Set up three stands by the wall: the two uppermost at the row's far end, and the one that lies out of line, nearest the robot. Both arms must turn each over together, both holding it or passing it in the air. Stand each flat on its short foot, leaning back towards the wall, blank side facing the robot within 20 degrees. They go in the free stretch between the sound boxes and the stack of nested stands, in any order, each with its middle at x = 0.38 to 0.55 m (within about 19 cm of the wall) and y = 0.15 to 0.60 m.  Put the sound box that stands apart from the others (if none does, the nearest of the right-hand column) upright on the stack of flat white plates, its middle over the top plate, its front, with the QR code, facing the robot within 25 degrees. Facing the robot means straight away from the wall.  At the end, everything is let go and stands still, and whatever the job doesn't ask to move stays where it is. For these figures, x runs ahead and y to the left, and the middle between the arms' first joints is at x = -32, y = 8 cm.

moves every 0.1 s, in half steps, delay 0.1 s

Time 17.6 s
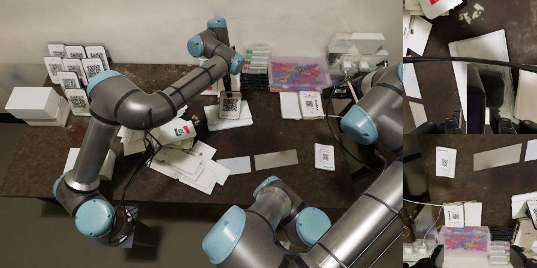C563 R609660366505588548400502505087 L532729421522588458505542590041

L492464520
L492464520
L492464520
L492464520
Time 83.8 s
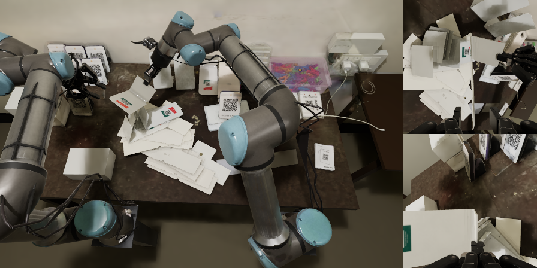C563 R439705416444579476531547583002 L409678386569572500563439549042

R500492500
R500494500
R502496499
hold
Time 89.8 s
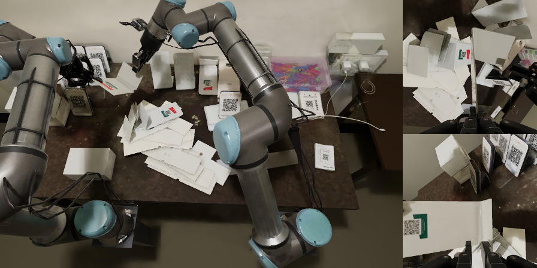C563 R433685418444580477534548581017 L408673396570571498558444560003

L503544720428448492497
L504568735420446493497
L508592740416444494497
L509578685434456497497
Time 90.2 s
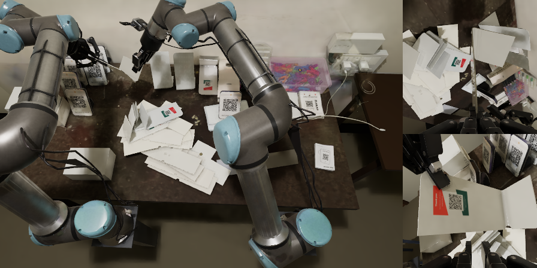C563 R433685418444580477534548581017 L408677422574567493541464583003

L510596678432456497497
L512612671432456497497
L515632672428456499497
L515648668426456499497
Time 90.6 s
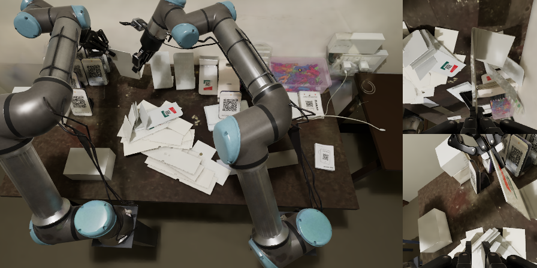C563 R433685418444580477534548581017 L409690447577563488521493598003

L517652652429458500497
L517644627435462501497
L516624600446468501497
L514594569460478501497
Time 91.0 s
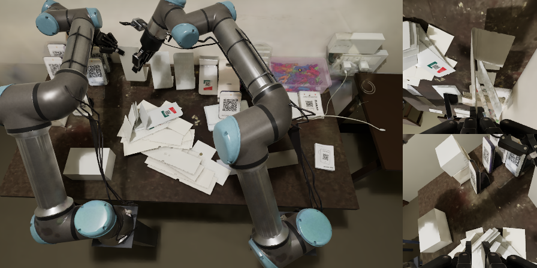C563 R433685418444580477534548581017 L410707465579559484504522598003

L512562542473486501497
L508538525485492501497
L506520513492496501497
L506510506
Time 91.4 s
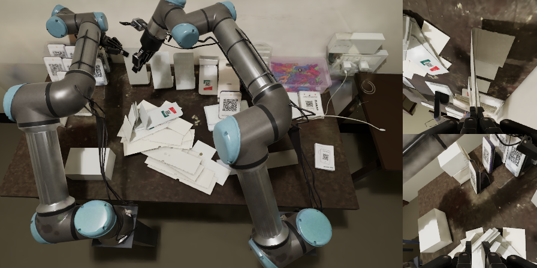C563 R433685418444580477534548581017 L411714470580558482498531595003

L505506503
L505502503
L504502501
hold
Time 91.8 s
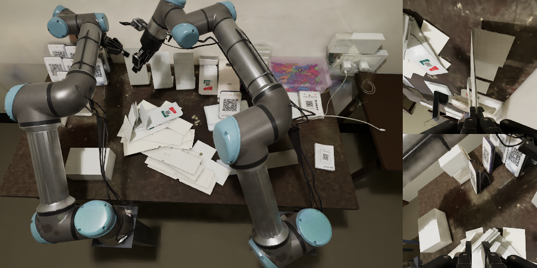C563 R433685418444580477534548581017 L411715470580557482498532595003

hold
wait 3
L497508499
L497516499501500497497
L496524499
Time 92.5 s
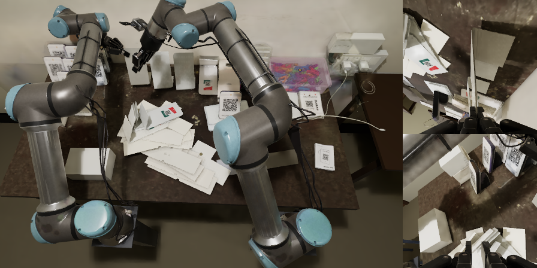C563 R433685418444580477534548581017 L412715471580557482498532595003

L495532497
L495532497
L495532497
L495528497
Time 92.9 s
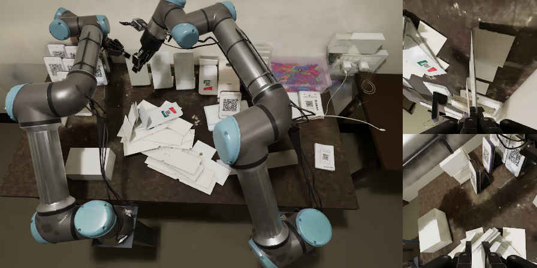C563 R433685418444580477534548581017 L412718471580557483498532595003

L495524497
L497518497
L497514497
L497510497499502498538
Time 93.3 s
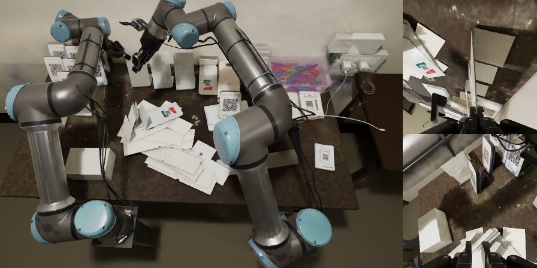C563 R433685418444580477534548581017 L412720471580557483498532595003

L497508497499502498538
L495506497499500498538
L496502499500500500538
L491490503500500500527
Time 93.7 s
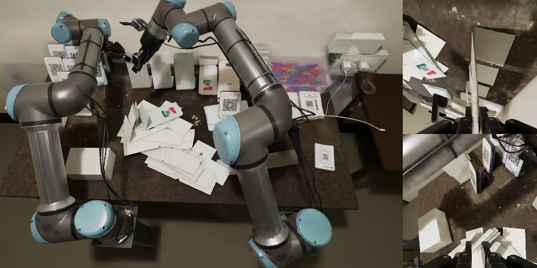C563 R433685418444580477534548581017 L412721470581556482499532595022

L485482505500500500511
L480474504
L477470506
L477468506
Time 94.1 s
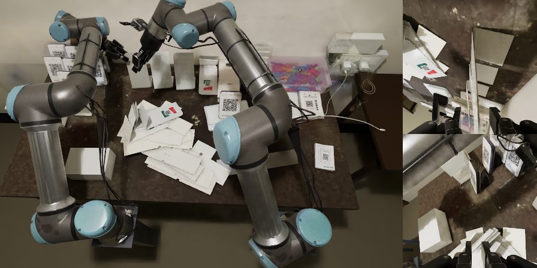C563 R433685418444580477534548581017 L410720470581556482499532595041

L478466505
R502498499500500500507 L480464504
R505494496500500500507 L482462504
R510488492500500500520 L484462503
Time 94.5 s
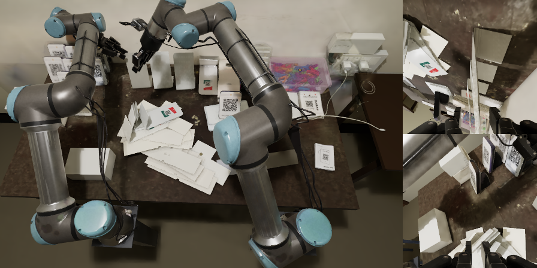C563 R433685418444580477534548581017 L407716471581556482499532595041

R515482487500500500520 L485460501
R518474484500500500528 L489462497501500502507
R520472483500500500525 L491462492501500502507
R522470482500500500530 L494464487501500502520
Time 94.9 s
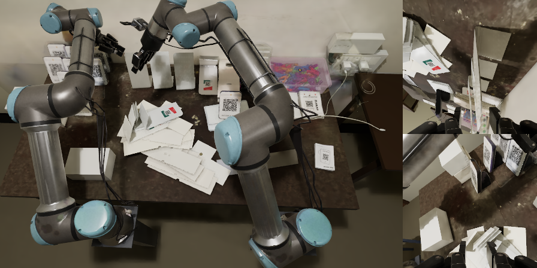C563 R434684416444580477534548581034 L406711471581556482499532595041

R522470482500500500525 L494464483501500502520
R522470482500502500531 L497460478503500501528
R522470482502502499526 L498464473500500500527
R522470482502500499531 L498468469500500500531
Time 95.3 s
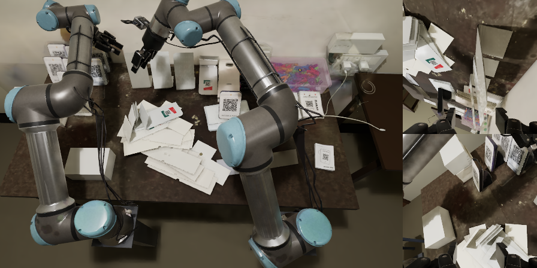C563 R437680414444580477534548581061 L405707469581556482499532595061

R522470482502500499526 L498468469500500500527
R516476486500500500518 L500476475500500500518
R513482489500500500512 L501482483500500500513
R509488495500500500505 L501490489
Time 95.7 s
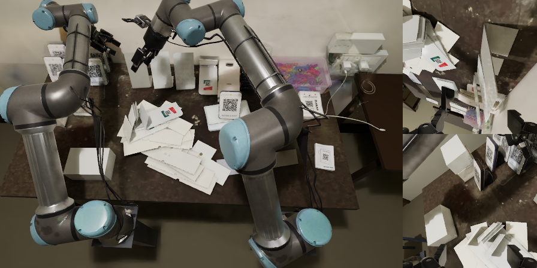C563 R439677412444580477535547581084 L404704466581556482499532595086

R505492496 L500494494
R504494499 L501496496
R502496499 L501496497
R502496499
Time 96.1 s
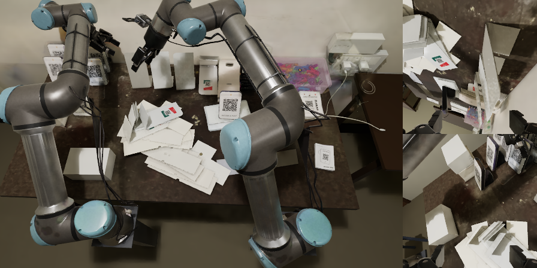C563 R440677412444580477535547581087 L404703466581556482499532595088

hold
hold
hold
hold
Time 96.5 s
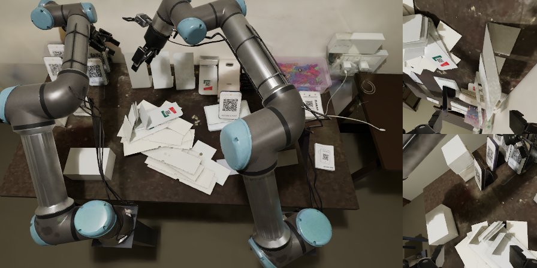C563 R440676412444580477535547581087 L404703465581556482499532595088

hold
hold
hold
hold
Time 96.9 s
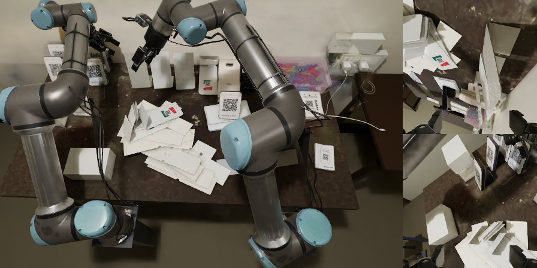C563 R440676412444580477535547581087 L404703465581556482499532595088

hold
hold
hold
hold
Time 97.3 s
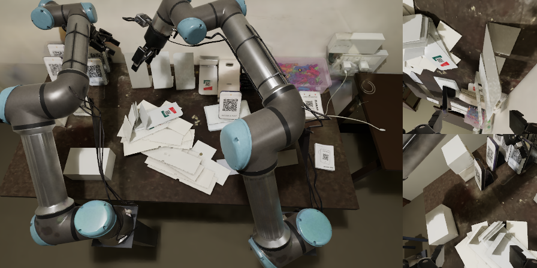C563 R440676412444580477535547581087 L405703465581556482499532595088

hold
hold
hold
hold
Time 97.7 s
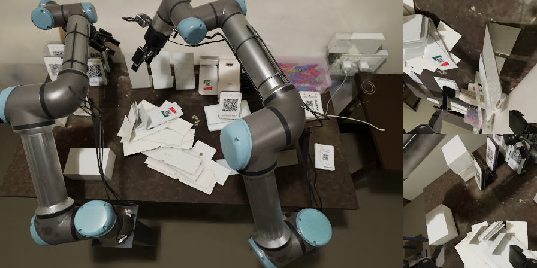C563 R440676412444580477535547581087 L405703465581556482499532595088

done
